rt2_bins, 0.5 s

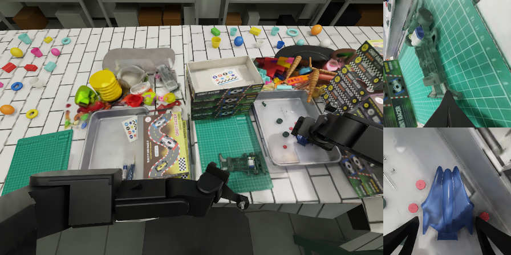R 493 -387 24, 31 -20 -93, -53 -85 0, 75. L 365 -74 17, 55 -47 -69, -63 30 -71, 0. Base. Camera 220 23 579, 49 0 -87, 0 -100 -1

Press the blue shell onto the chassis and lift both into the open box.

0 129 128 121 128 127 128 62 127 130 125 128 128 127 255 128 128 128
